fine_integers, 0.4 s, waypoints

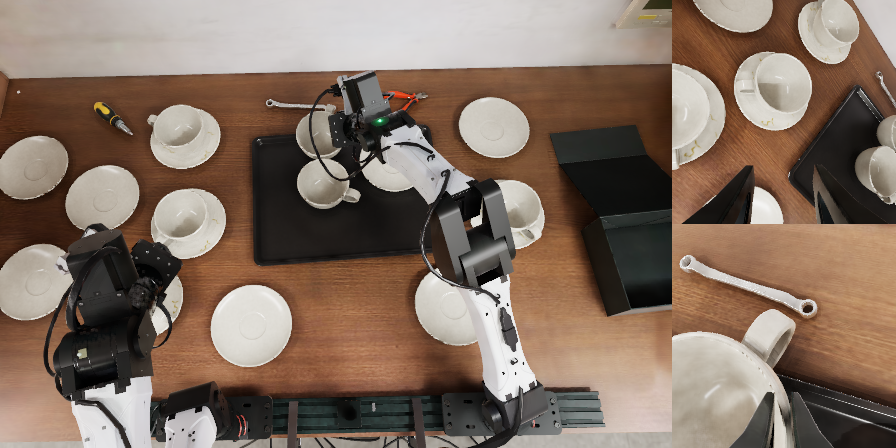R 576 17 64, 54 35 -76, 32 -93 -20, 9. L 237 308 240, 64 16 -75, 66 -61 43, 35. Camera 31 24 920, 35 1 -94, -2 -100 -1
57552,1707,6419,-26816,-3489,-8929,881,23742,30800,23970,24821,12931,10253,3493

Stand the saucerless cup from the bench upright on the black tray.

57487,1771,6291,-26808,-3508,-8840,0,23744,30800,23967,24819,12911,10238,3576
